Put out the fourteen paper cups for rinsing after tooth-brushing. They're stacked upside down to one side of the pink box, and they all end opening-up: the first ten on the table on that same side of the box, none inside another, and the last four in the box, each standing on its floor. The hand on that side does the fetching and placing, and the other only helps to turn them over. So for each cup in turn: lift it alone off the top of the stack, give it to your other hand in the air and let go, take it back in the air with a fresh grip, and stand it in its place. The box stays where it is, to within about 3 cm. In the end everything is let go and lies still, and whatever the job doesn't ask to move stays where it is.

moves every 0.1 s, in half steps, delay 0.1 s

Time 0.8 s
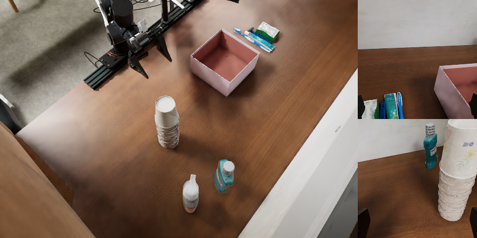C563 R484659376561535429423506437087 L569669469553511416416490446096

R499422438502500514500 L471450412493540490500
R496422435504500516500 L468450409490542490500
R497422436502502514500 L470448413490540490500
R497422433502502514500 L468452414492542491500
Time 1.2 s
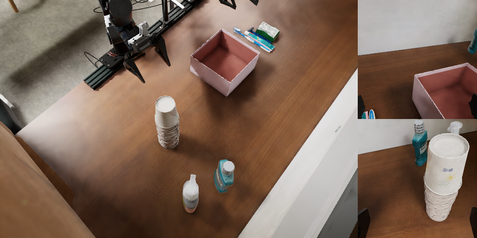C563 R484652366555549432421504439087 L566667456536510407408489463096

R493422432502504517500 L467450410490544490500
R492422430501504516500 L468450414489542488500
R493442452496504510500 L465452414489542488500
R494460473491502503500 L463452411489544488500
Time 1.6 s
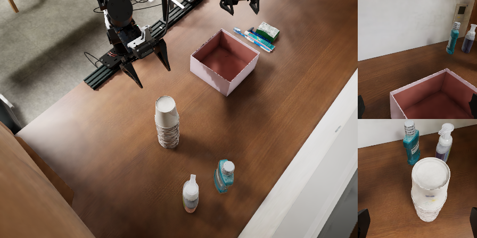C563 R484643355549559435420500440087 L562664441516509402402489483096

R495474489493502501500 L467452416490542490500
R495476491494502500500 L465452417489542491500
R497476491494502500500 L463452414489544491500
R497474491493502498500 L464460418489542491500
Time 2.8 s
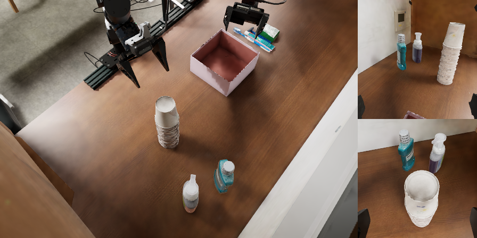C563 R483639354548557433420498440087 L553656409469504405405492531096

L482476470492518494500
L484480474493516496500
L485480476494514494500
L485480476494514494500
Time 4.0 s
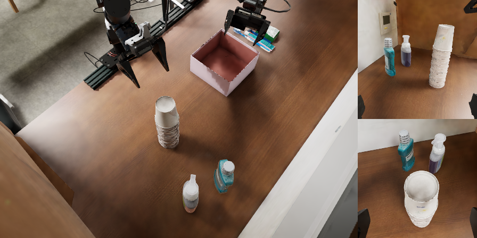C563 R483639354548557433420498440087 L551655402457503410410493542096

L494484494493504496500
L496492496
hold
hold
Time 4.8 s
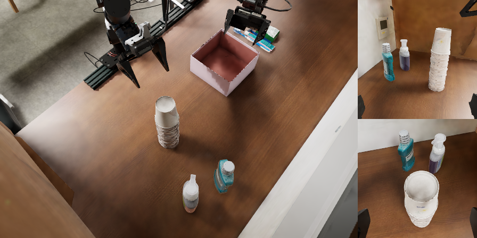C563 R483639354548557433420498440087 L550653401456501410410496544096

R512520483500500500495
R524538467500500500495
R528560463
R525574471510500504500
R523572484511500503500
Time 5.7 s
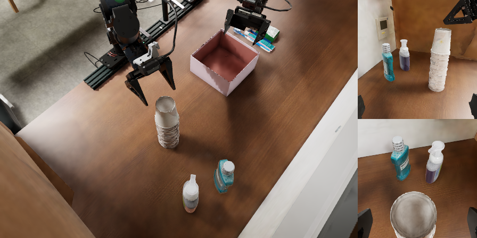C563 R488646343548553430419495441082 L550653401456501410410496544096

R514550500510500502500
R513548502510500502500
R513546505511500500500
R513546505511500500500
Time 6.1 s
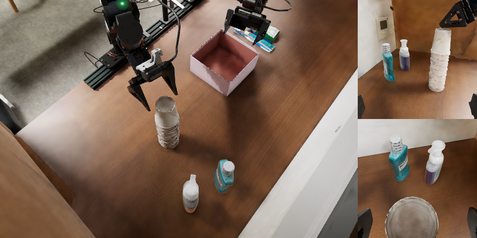C563 R489648341548554430419495441082 L550653401456501410410496544096

R513544505508500500500
R510540507508500500500
R508538512510498502500
R505536514511498500500
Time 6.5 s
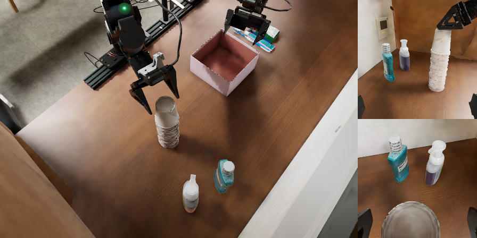C563 R490650339548553430419495441082 L550653401456501410410496544096

R505534514510498502500
R505532514510500502500
R505532514510500502500
R505528511508500500500
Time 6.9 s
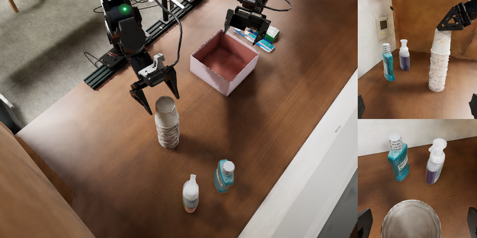C563 R491651340548555431419496441082 L550653401456501410410496544096

R503520509506500500500
R501512504
R503504503
R501500501
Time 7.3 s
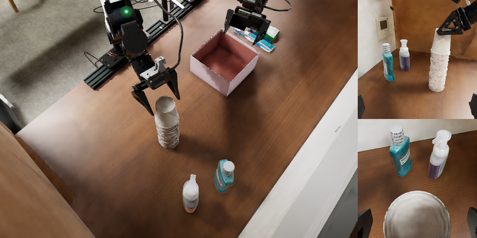C563 R491654341548556433419497441082 L550653401456501410410496544096

hold
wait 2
R500504500
R503508500
R503506500
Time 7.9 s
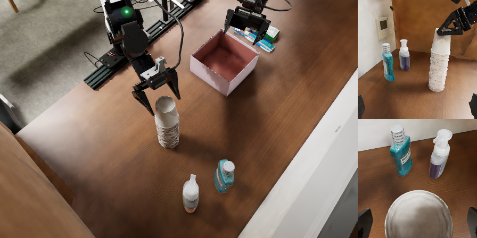C563 R491655341547557433419497441082 L550653401456501410410496544096

hold
R502496496
R502496496
R500496497
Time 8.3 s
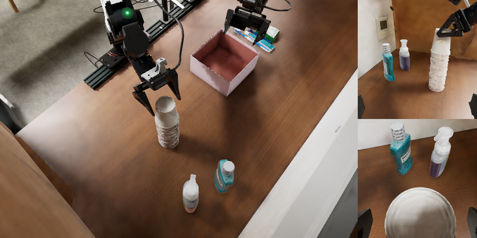C563 R491655341547557433420497441082 L550653401456501410410496544096

hold
hold
R501498499500498500495
R500498500500498500495
R500498500500500500490
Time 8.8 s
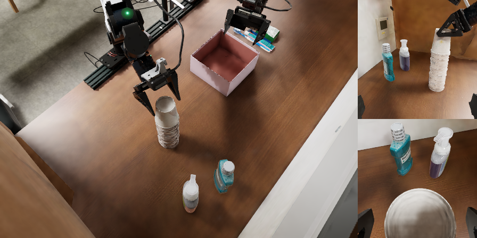C563 R491655341547557433419497441079 L550653401456501410410496544096

R499496499500500500490
R499496499500500500490
R499496499500500500490
R499496499500500500490
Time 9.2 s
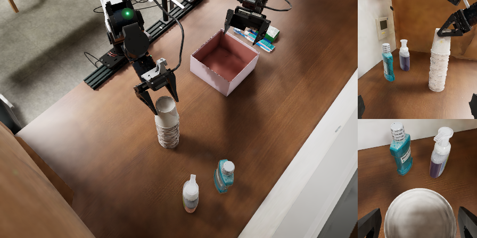C563 R491655341547557433419497441062 L550653401456501410410496544096

R500496500500500500490
R501496499500500500490
R501496499499500499495
R500494497499500499495
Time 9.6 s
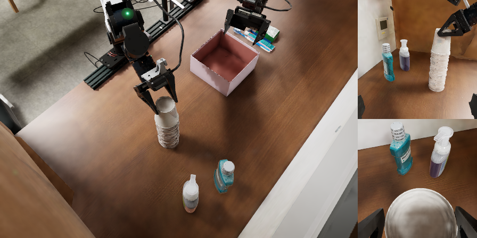C563 R491656341547557433419497441060 L550653401456501410410496544096

R502484496496500498495
R506474492494500497505
R507454490
R506438489
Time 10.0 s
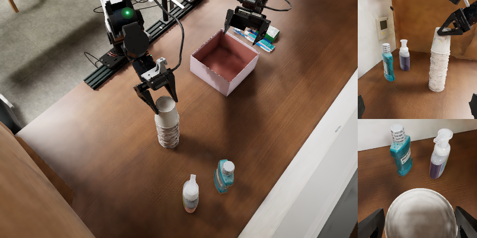C563 R491654341548557433419497441060 L550653401456501410410496544096

R504422490
R504410493
R503404494
R503400494
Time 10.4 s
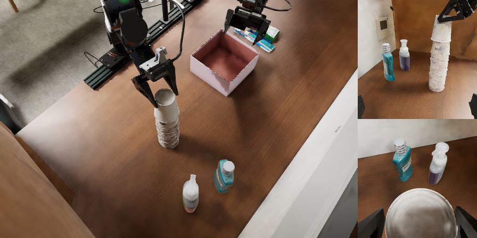C563 R492642340547557433420497441060 L550653401456501410410496544096

R508404503499498499500
R515410513500496500500
R536446532499482499500
R555478547494468497500
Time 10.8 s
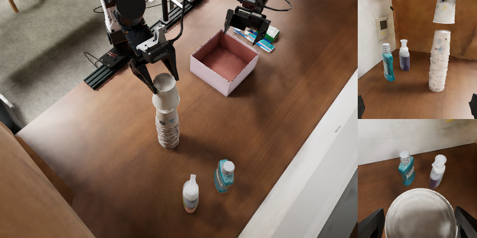C563 R493628341548558434421498439060 L550653401456501410410496544096

R547502544499470499500
R551512554499466499500
R556520562500462500500
R556520565499462499500
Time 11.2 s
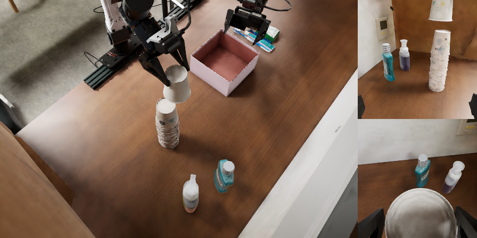C563 R501628348558558443431498428060 L550653401456501410410496544096

R558514567496460498500
R559514571494458497500
R556512568494460497500
R556514571497460497500
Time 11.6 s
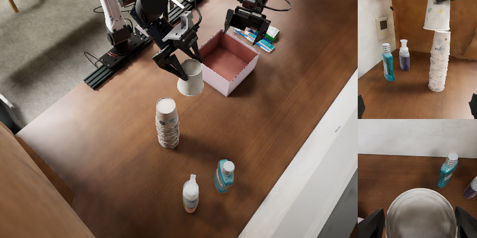C563 R511632356568558455446498416060 L550653401456501410410496544096

R558516572497458497500
R552514566497462497500
R553518568497460497500
R558522569497458497500
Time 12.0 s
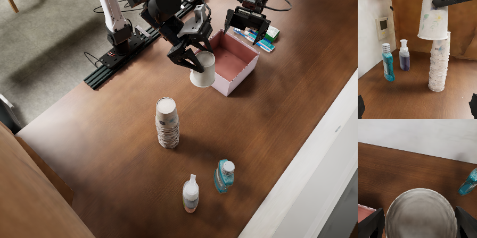C563 R519634364575558468462498408060 L550653401456501410410496544096

R555524567499460499500
R558532567501460499500
R556536562501460499500
R554538559503462500500
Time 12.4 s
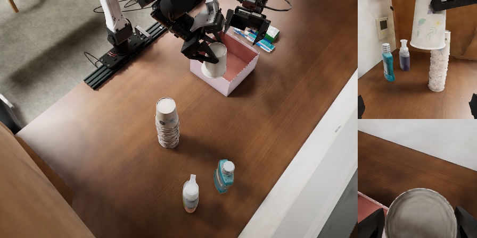C563 R527635372580557480478497403060 L550653401456501410410496544096

R536530543503472500500
R530524540500476500500
R527520537499478499500
R530520538500478497500
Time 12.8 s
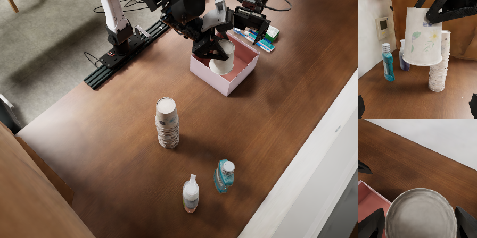C563 R533639378582557491490498401060 L550653401456501410410496544096

R525522532501480499500
R519522529503482500500
R518520527503484500500
R518518527503484500500
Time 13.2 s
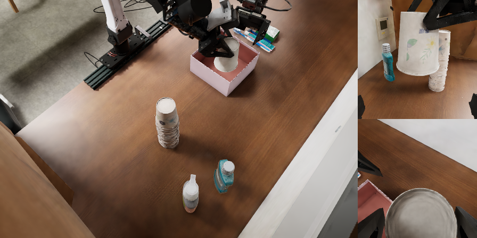C563 R537640381582557497497498400060 L550653401456501410410496544096

R516514526501484499500
R518512525501486499500
R514508520501488499500
R511506517500490497500
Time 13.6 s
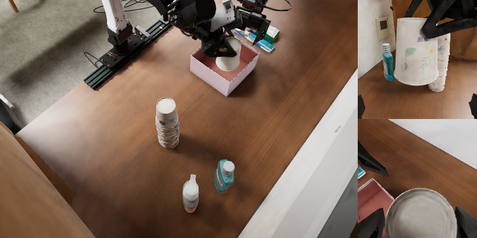C563 R539642383582557501502499400060 L550653401456501410410496544096

R507502513500492497500
R507500513500492497500
R505500511500492497500
R505500511500492497500
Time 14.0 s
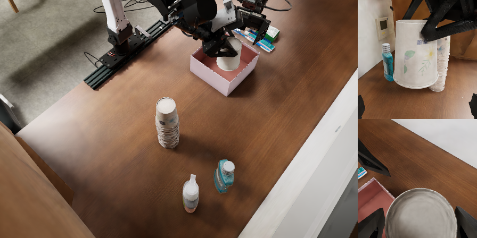C563 R539642383582557502503499400060 L550653401456501410410496544096

R504502510
R504502507
R501504504
R500506500
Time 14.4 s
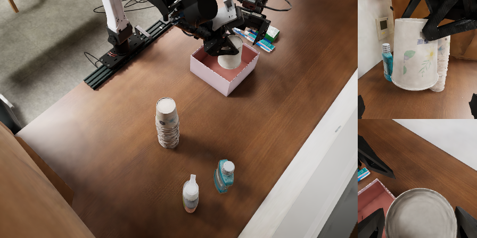C563 R540642385583556504506498400060 L550653401456501410410496544096

R500506500
R499506499
R499504499
R497504500
R497504500
R499504499
hold
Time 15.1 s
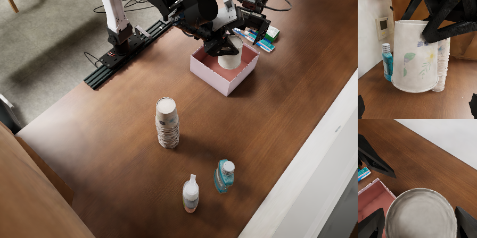C563 R540642385583556505507499400060 L550653401456501410410496544096

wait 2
R509502524
R520502547
R516500546
R512488541500506500500
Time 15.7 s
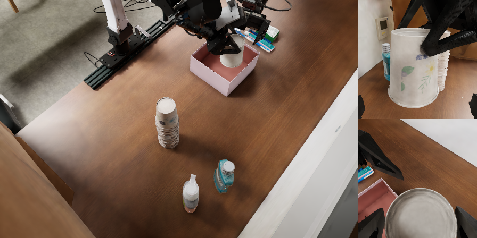C563 R544646391581557508510500401060 L550653401456501410410496544096

R510478534497510497500
R510476537497508497500
R502478523499508499500
R501480516499510499500
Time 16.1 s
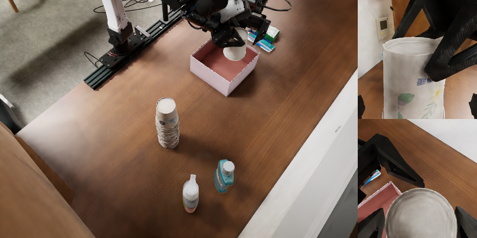C563 R547645397581558508510499401060 L550653401456501410410496544096

R501480513497508497500
R502480517499506496500
R501478516499506496500
R500478514499508496500
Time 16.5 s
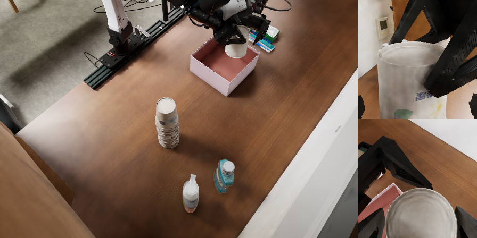C563 R548646399581558507509499400060 L550653401456501410410496544096

R501476516497506497500
R500476514497506497500
R498476510499506496500
R496476504499506496500
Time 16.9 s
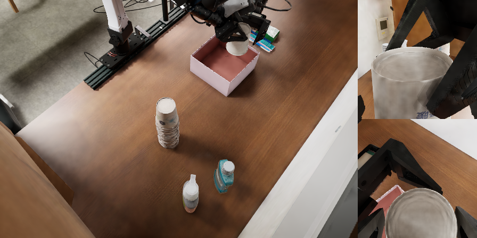C563 R549646402581558507509499400060 L550653401456501410410496544096

R494476500497506494500
R494476500497506494500
R493476501497506494500
R493476501499506496500
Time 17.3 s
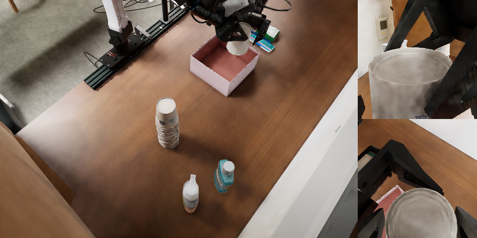C563 R549646402581558506508499400060 L550653401456501410410496544096

R494478500
R496488498
R499496499
hold
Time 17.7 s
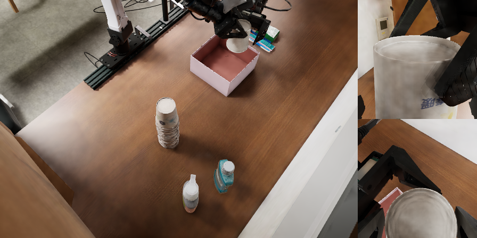C563 R549643402582557504506498400060 L550653401456501410410496544096

hold
hold
L500500500500500500495
L500500500500500500495
L500500500500500500490
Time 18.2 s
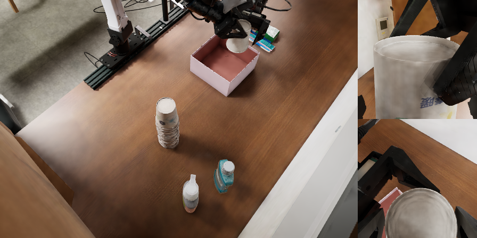C563 R549643402582557504506498400060 L550653401456501410410496544091

L500500500500500500490
L500500500500500500490
L501500501500500500490
L501500501500500500490
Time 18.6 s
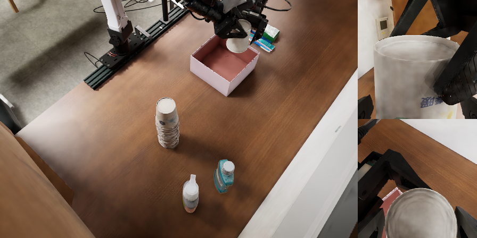C563 R549643402582557504506498400060 L550653401456501410410496544078

L501500501500500500490
L501500499500500500490
L500500500500500500490
L500500500500500500495
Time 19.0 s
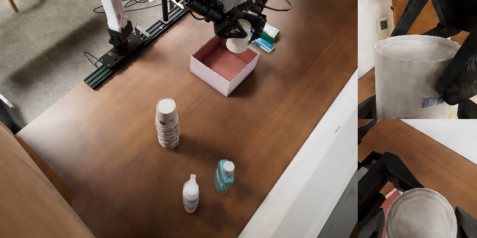C563 R549643402582557504506498400060 L550653401456501410410496544069

R500498500500498500532 L500500500500500500495
R500498500500498500532 L500500500500500500495
R477480499500498500518 L500500500500500500505
R453462497
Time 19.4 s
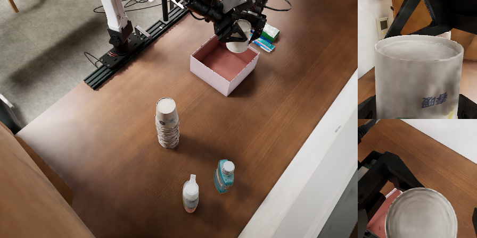C563 R548644403581558505506500400092 L550653401456501410410496544069

R448448497
R448446494493504484500
R451458497492508480500
R460494505492514474500 L500500500523500542500
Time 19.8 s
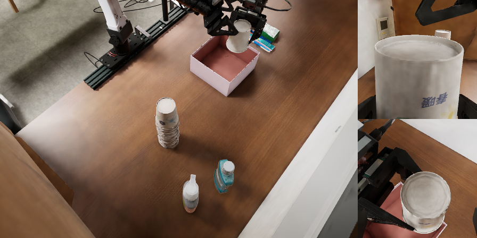C563 R540636403584555503505497400092 L550653401456501410410496544069

R474526505496522473500 L500500500543500583500
R483554505501528475500 L500500500561500616500
R486566505505532476500 L500500500569500633500
R484566504505534473500 L500498500573500643500
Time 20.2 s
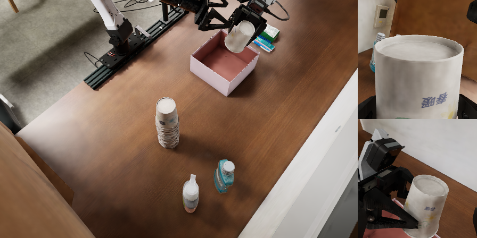C563 R535635406594533492496489401092 L550653401456501410419457539069

R483564500505536473500 L500498500575500646500
R483566497505538473500 L500498500575500649500
R483566494505540473500 L500498500575500649500
R485566490505540476500 L500498500573500641500
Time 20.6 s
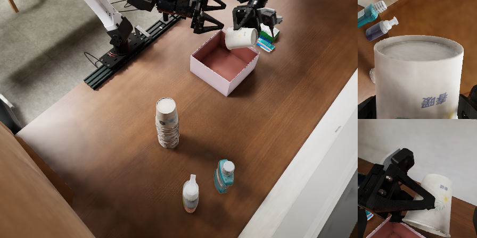C563 R533641411598506479480489403092 L550655401456502410478403509069

R483564485505538482500 L500498500565500626500
R488562481506534489500 L500498500555500608500
R491558479506526500500 L500498500539500576500
R492552483506522500500 L500498500524500546500
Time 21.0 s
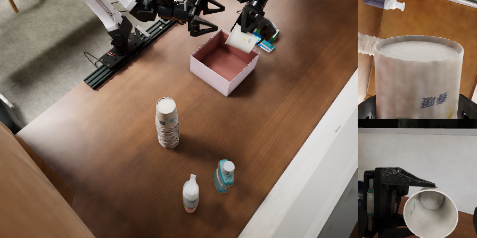C563 R531645412594493468467492406092 L550656401456502410528405484069

R492542488503520494500 L500498500512500524500
R493548493503520494500 L500498500507500513500
R492556491503520497500 L500498500504500507500
R493552490501520499500
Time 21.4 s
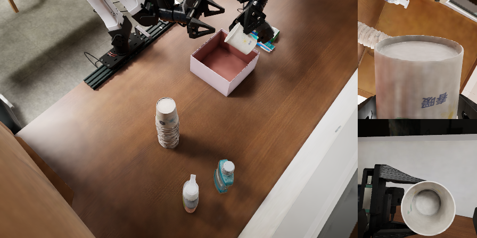C563 R531646413590483461460496409092 L549656401456502410541412477069

R495548489501516504500
R496542487501512510500
R495532489501508510500
R495528491500506508500
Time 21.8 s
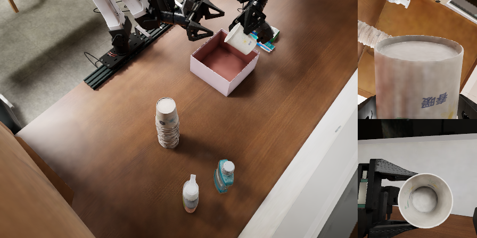C563 R530649413588482457456498410092 L549657401455503410542412476069

R496528493500506508500
R496528493500506508500
R497522494501504507500
R500512497
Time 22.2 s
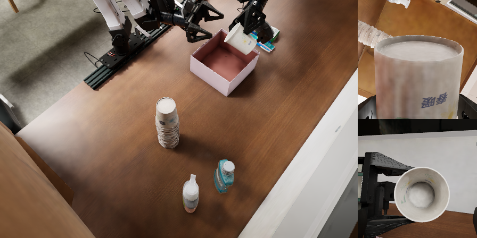C563 R530652412588484455454497411092 L549656401455503410542413476069

R500506500
R500506500
R500504500
R501504501
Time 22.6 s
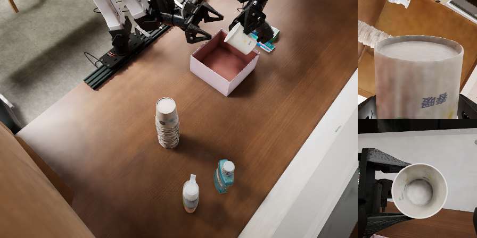C563 R530652412588485454453496412092 L549656401455503410542413476069

hold
hold
hold
R520496492
R536492483
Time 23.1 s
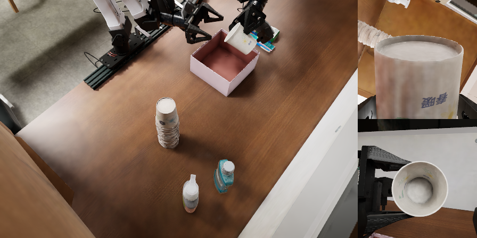C563 R530653412588486454453496412092 L549656401455503410542412476069

R546482479
R534468484499498493500
R530468485497498491500
R530472485499498493500
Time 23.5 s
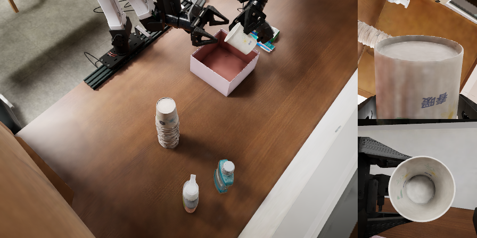C563 R535654410588488454453495412092 L549656401455503410542412476069

R532472484499498493500
R526468487499498490500
R524472488499498493500
R524472488499498493500
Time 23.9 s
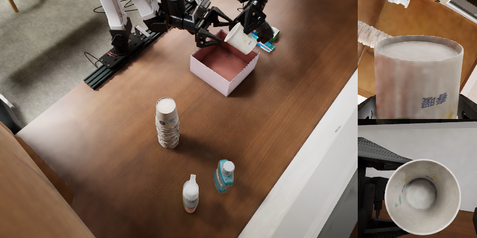C563 R538654408588488454453495412092 L549656401455503410542412477069

R523470486500498492500
R523474486499498493500
R517476489499498493500
R513476493499498493500
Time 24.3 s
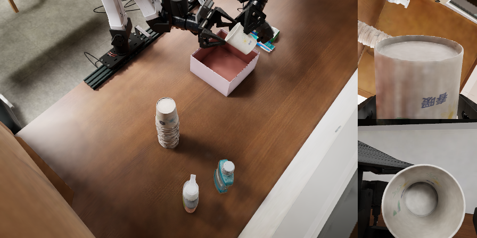C563 R541653407588488454453494412092 L549656401455503410542412477069

R510474493500498492500
R510474493500500492500
R510474493500500492500
R509474495500500492500
R506480494500500494500
